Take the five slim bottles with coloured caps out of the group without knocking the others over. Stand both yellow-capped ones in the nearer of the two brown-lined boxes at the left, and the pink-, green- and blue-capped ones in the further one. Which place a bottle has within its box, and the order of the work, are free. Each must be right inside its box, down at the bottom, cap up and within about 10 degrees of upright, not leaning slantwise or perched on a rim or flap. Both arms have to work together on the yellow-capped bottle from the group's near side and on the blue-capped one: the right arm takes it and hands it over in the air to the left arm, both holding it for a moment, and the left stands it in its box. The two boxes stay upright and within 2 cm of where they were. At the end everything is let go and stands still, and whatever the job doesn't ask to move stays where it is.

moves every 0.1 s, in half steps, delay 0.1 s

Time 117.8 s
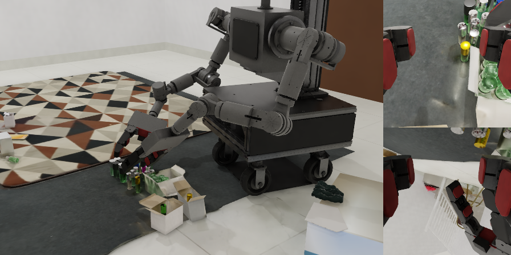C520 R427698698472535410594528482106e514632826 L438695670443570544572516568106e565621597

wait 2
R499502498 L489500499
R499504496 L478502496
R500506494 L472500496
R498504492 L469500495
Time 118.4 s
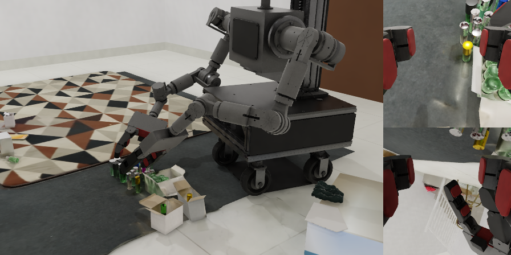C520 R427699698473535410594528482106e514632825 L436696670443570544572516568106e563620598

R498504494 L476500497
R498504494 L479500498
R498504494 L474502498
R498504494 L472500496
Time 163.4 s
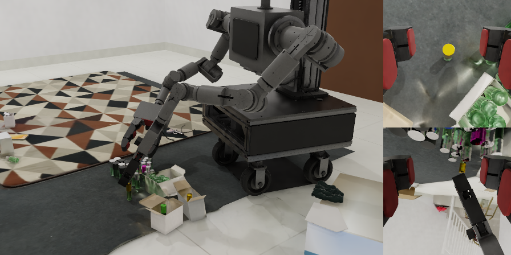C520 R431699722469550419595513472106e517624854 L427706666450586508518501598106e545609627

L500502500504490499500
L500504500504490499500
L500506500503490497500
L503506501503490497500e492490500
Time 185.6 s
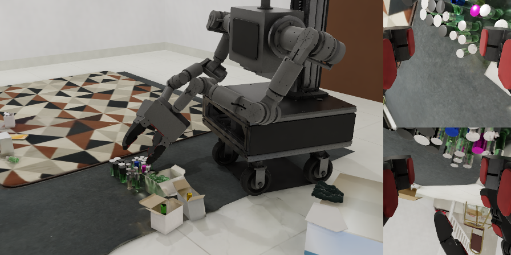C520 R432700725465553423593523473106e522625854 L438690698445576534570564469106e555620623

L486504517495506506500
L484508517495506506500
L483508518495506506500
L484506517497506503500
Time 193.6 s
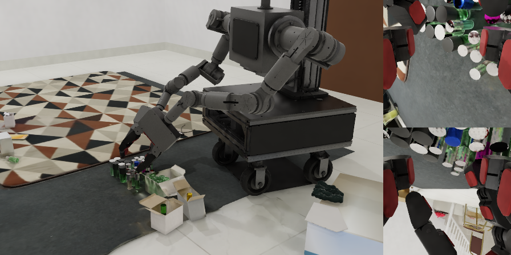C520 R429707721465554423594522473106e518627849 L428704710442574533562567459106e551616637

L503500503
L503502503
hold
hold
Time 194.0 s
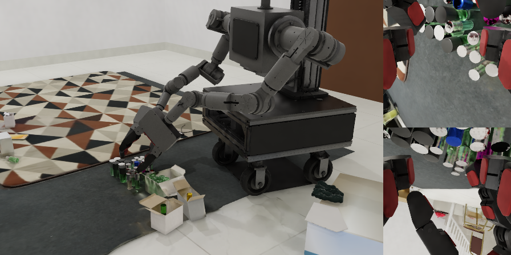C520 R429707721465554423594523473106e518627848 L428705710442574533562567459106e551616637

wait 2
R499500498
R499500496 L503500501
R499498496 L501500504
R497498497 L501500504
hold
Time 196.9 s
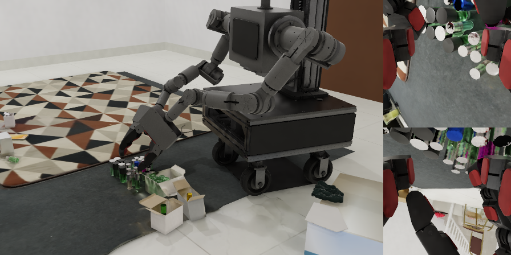C520 R428706719466554423594522474106e517627848 L429703710442575532562566458106e551616637

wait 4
R498494501 L501494504
R496488499 L500490506
R496486499 L500488506
R497486499 L499488504
R496486499 L499488504
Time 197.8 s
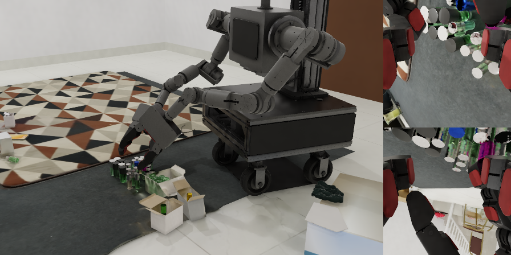C520 R428704720466554423594522474106e517626848 L428701711442575532562566457106e551616637

R496488501 L499488504
R498492501 L499492503
L499496503
hold
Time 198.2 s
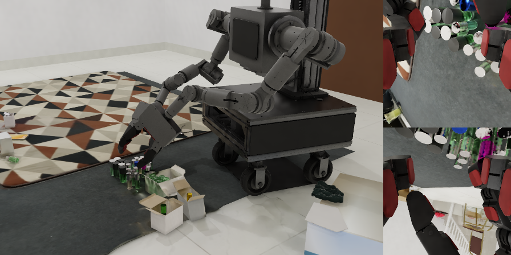C520 R428703720466554423594522474106e517626849 L428699711442575532562566457106e551615637

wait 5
R497490499 L499490504
R496480499 L500482506
R496476499 L498476507
R496476499 L497476505
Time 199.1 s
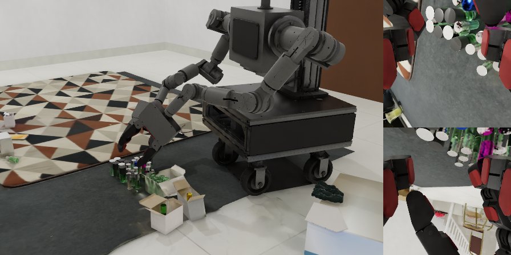C520 R427700720466555423594523474106e517626849 L428697711442575532562566457106e550615637

R496476499 L499476504
R496476499 L499476504
R497476499 L499476503
R497476499 L499476504
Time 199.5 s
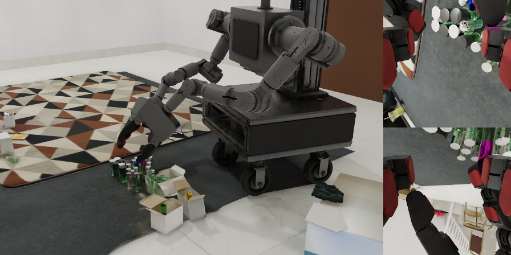C520 R427696720466555424594523474106e516625850 L427692711442575532561566457106e549614637

R497476499 L499476504
R497476499 L501476502
R497476499 L501476502
R499476498 L501476502
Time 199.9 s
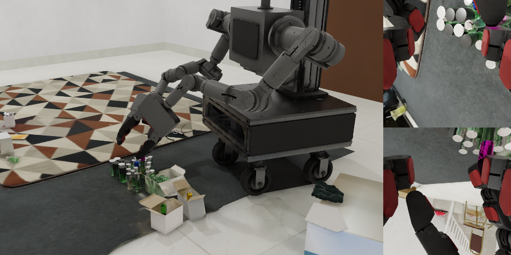C520 R426691720466555423594523474106e516625851 L427688711442575532561566457106e548613636

R499476498 L499476504
R497476499 L499476503
R497486499 L501484504
R500494500 L501494504e495496491
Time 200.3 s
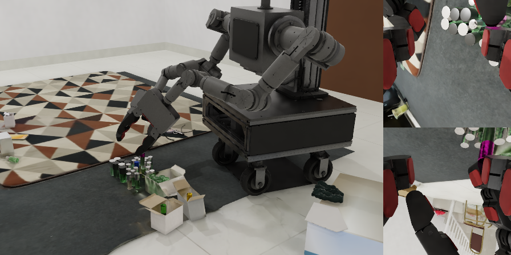C520 R426686720466554423594523474106e516625851 L427683711442575532561566457106e547612636

R500498500 Le495496491
hold
hold
L501498504
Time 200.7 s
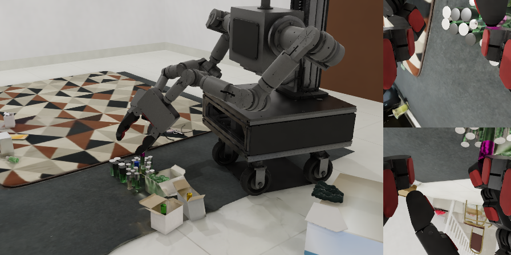C520 R426686720466554424594523474106e515625851 L427683711442575532561566457106e547611635

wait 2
R496498489 L498500492
R493498477 L495500483504496499500
R491498471 L493498479
R491496471 L493498479
R492496473499498498500 L495498478
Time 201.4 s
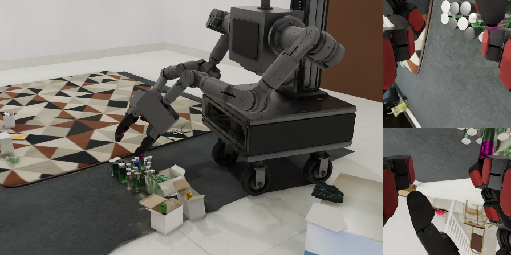C520 R425686716466555424594523474106e514626848 L426683707441575532562566458106e547612633

R492498473 L496498480502496499500
R492496473 L493500479
R494496475 L493500479
R497498482 L497498490
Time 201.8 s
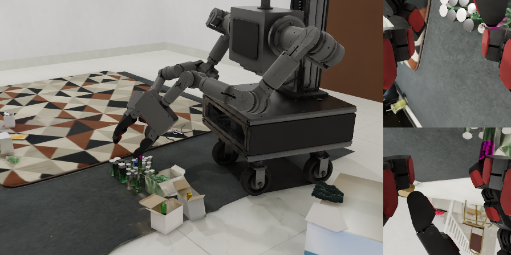C520 R424686711467555423594522475106e511626843 L425683702441575531562566458106e547612630

R495498485 L497498490
R495498483 L498500486
R495498483498498501500 L496498489
R495498483 L497498490502496499500
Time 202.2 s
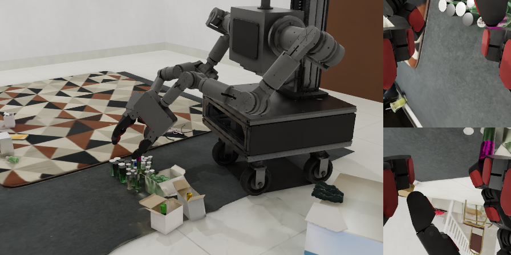C520 R423686707467555423594522476106e509626841 L424683699441575531562566458106e547612628

R495496483 L497498490
R495496485 L496498489
R496498489 L498500492
R496498489 L498498494
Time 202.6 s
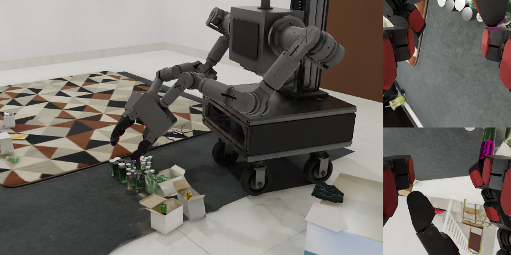C520 R422686705468554423594523476106e508626839 L423683696441575530562566459106e547612626

R496498489 L498498494
R496496489 L498498494
R497498490 L499498496
R500498492 L499500496
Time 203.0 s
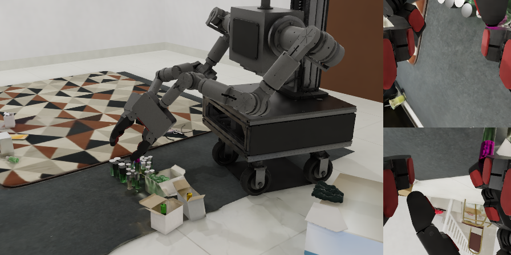C520 R422686703468554423594523476106e507626837 L423683694441575530562566459106e547612625

R498498492 L499500498
R498498492 L499498498
R498498494 L499498498
R498498494 L500498500
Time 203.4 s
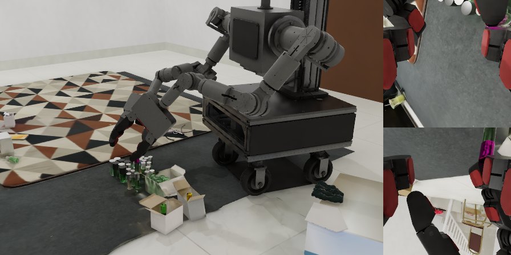C520 R421686701467554423594523476106e507626836 L422683693441574530562567459106e547612624

R498498494 L500498500
R498498492 L499500498
R498498492 L497500499504496499500
R498496492 L498498501
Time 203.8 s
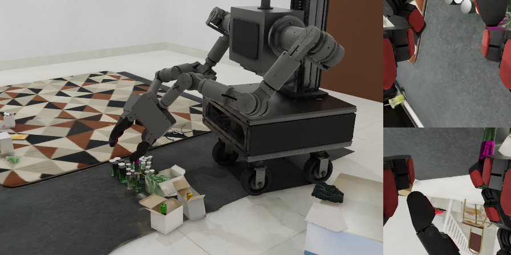C520 R421686701468554423594522476106e506626835 L422683692441574530562567459106e547612624

R498498494 L499498498
R498498494
R498498494 L500500500
R496498495 L499498498e495494491
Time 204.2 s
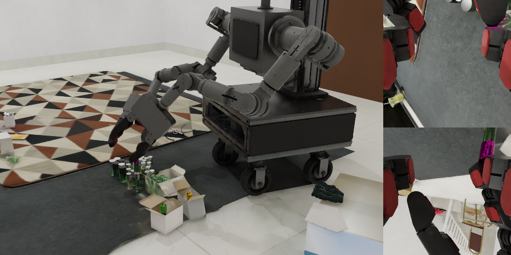C520 R421686700467554423594523476106e506626834 L422683691440574530563567459106e547612623

R498498494
R499498496
hold
L499498504
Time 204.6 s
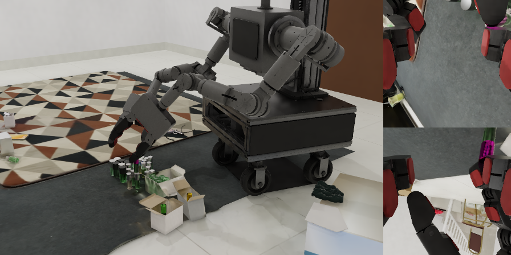C520 R421686699467554423594523476106e506626833 L422682690440574530563567460106e547611622

R499496498
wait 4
R496500489500498500500 L498500492
R492500480 L493500483
R490498474 L492502481
R490498474 L492500480502496499500
R492498473 L493502479
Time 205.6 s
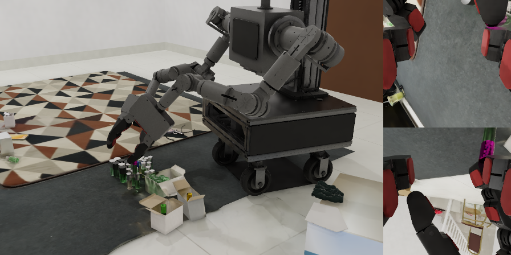C520 R419686695468555422595523477106e503626830 L420683687440574530563567460106e546611620

R492500473500498500500 L493502479
R492500473 L492502481
R490500474 L492504481
R490504476 L492506481502496499500
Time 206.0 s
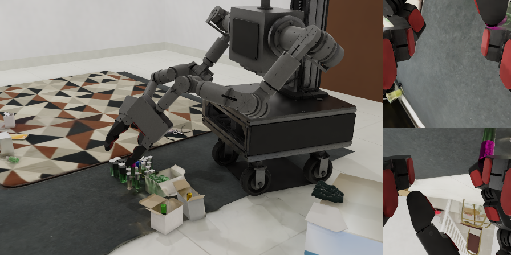C520 R418687690469555422595523478106e501625825 L419683682440574530563567460106e546611618

R492504475 L492508481
R492506475497498499500 L493508483
R492508475 L495510483
R492506475 L493510483
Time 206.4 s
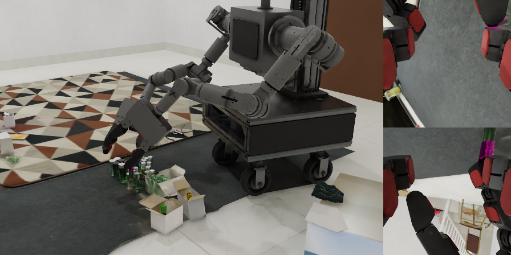C520 R416689686470555422595522479106e499624821 L417685677440574529563567461106e547610616

R493510477 L493512483
R493510479 L493512483504496499500
R493510479 L493512483
R493512479 L493514485
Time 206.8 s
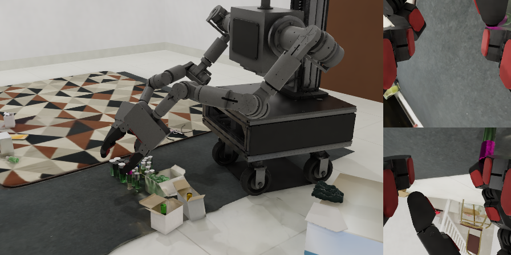C520 R414691682470555422595522479106e497623816 L416688673440574529564567461106e547610615

R493512479500498500500 L496516487
R493514479 L496516487
R494512481 L495516489
R496506487 L496510495
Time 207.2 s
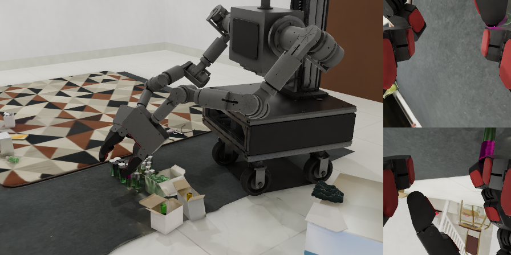C520 R413695678471555422595522480106e495621812 L415692669440574529564567462106e547610614

R495506491 L496508495502496499500
R496510489 L496510495
R496508489 L498512494
R497508490 L499512496
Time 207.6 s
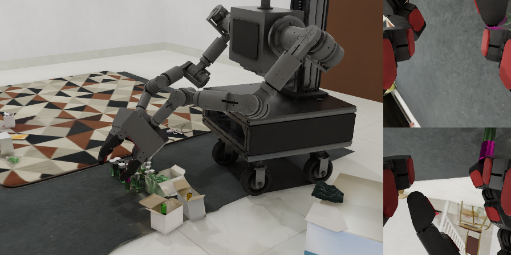C520 R413697676471555422595522480106e495620808 L414694668439574528564567462106e547610614

R498508492 L497510499
R498508492 L499510498
R498508492 L500508500
R498506492 L497508499e494494495
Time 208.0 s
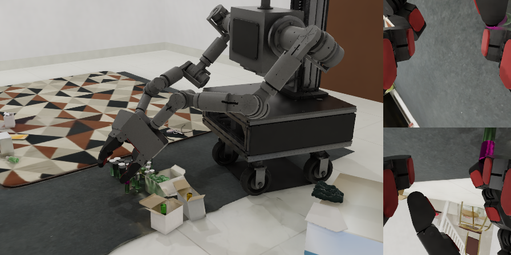C520 R412700675471555422595522480106e495620806 L414696666439574528564567462106e547610614

R498506494 L498508501e494492495
R497506497 L498506501
R497504497498498501500 L500506500
R498502494 L500504500
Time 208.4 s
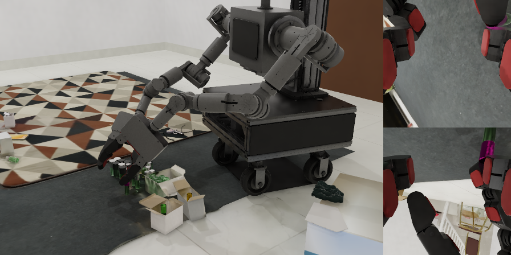C520 R412701675471555422595523481106e495619804 L413698666439574528564567462106e547609613

R498502494 L498504501
R499502496 L499504503
R499502498 L501504502
R499502498 L501502504
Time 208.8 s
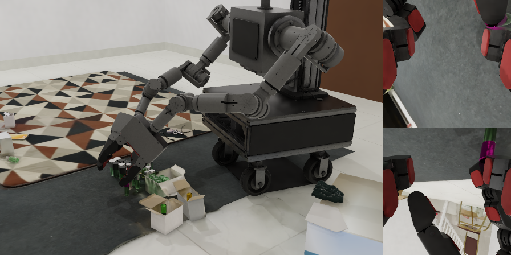C520 R412702674471555421596523481106e494619802 L413699665439574528564567462106e546609613

R499502498 L501504504
R499504498 L499504503
R497504499 L499504503
R497502499 L501504502
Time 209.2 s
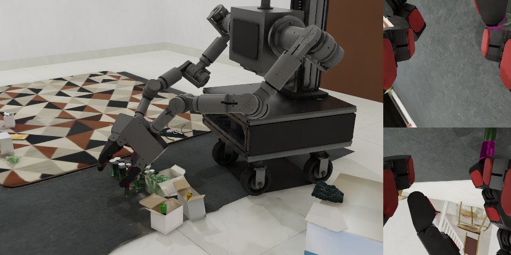C520 R412703674471555421596523481106e494618801 L413700665439574528564567462106e547610613

R499502498 L501502504
R499502498 L499504504
R497504499 L501506502
R497504499 L501504504
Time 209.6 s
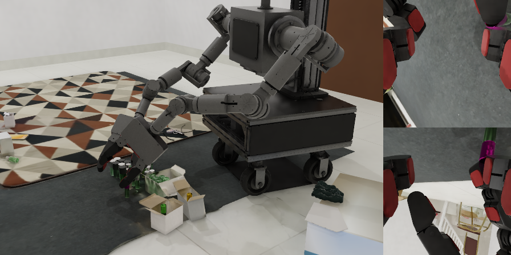C520 R412704674471555421596523481106e494618801 L413701665439574528564567462106e547610614

L499502503
L499500503
L501498504
hold
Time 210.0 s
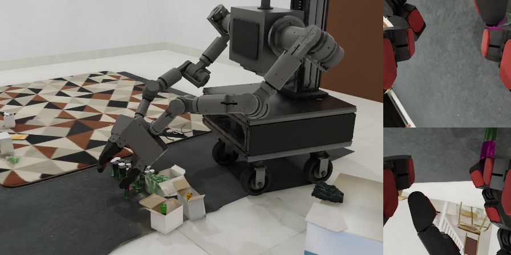C520 R412705674471554421596523481106e494618800 L413701665439574528564567462106e546610614

hold
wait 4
R499500498 L499502503
R499502498 L499502504
R500504500 L501504504
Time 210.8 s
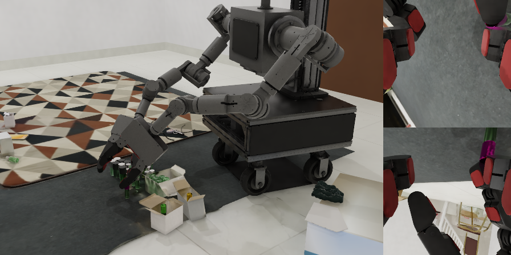C520 R412705674471554421596523481106e494618800 L413702665439574528564567462106e547610614

L501504502
R497502499 L499504504
R497504499 L499504504
R499502498 L501504502
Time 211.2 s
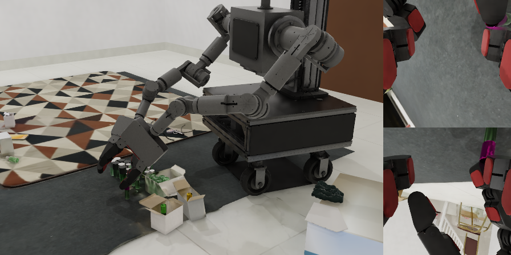C520 R412706674471555421596523481106e494618799 L413703665439574528564567462106e547610614

R499502498 L501504502
R499504498 L499504504
hold
hold
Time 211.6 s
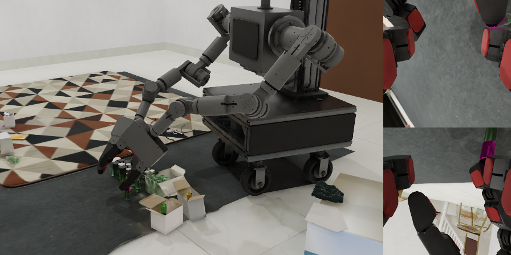C520 R412707674471554421596523481106e494618798 L413704665439574528564567462106e546610614

hold
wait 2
R499500498 L501500502
R500502500 L501502502
hold
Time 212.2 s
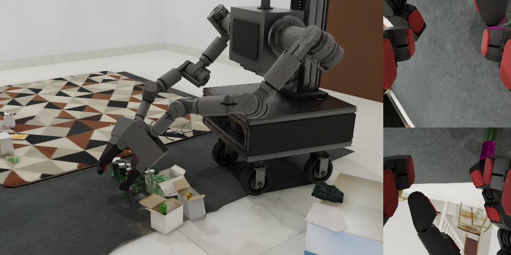C520 R411707674471554421595523481106e494618798 L413704665439574528564567462106e546610615

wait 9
L501500502
R502498499 L500500500
hold
R503500501 L500500500
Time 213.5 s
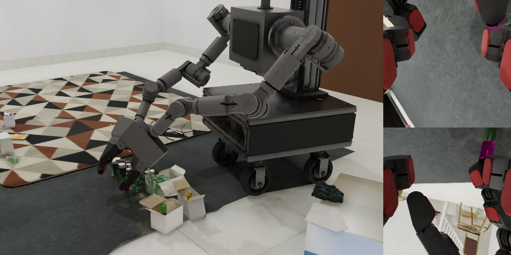C520 R412707674471554421595523481106e495618798 L413704665439574528564567462106e546610615

R503498501
hold
hold
hold
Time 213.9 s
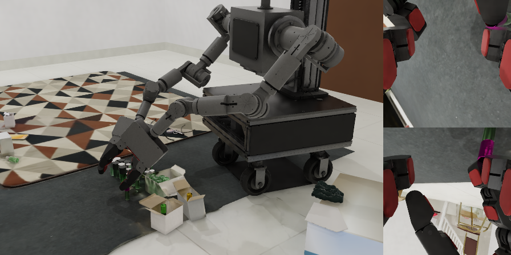C520 R412707674471554421595523481106e495618799 L413704666439574528564567463106e546610614

hold
L501500497
R503500501
L499500498
R503500501 L499500496
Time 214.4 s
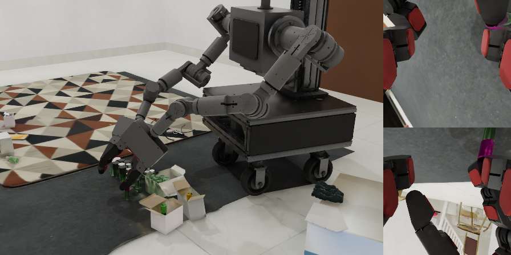C520 R413707674471554421595523481106e495619799 L413704665439574529565567464106e546610614

R503498503 L498500494
R501496504 L498500494
R501496504 L498498494
R501496504 L498498494
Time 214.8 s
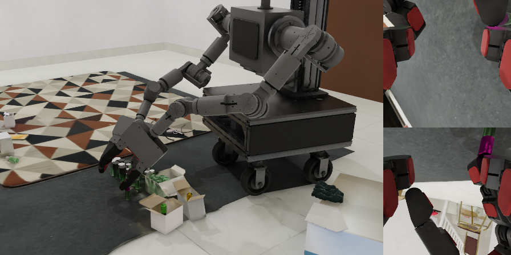C520 R413705674471554421595523481106e496619801 L413704666439574529565567464106e546609614

R501494504 L498498494
R501496504 L498500494
R501498504 L498500494
R501496502 L498498494
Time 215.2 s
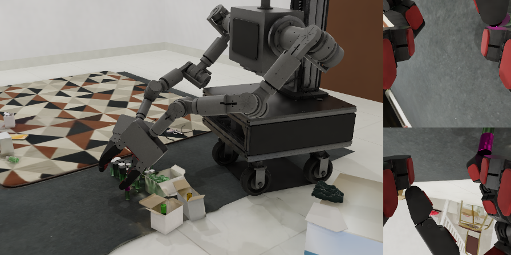C520 R413704675471553421596522480106e496620803 L413703666439574530565568465106e546609614

R499496503 L498498494
R499496503 L499498496
R501496502 L499498496
R501496504 L500498494
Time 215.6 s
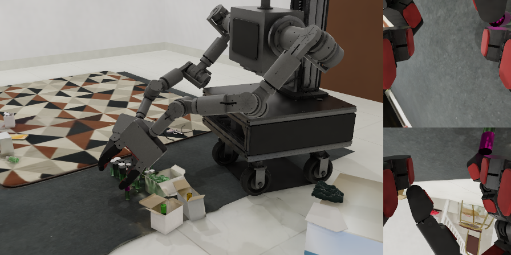C520 R413703675471553421595522480106e496620804 L412703665439574530565568465106e546609614

R501496502 L500498494
R501498502 L498500494
R501498502 L499498496
R499496503 L499498496
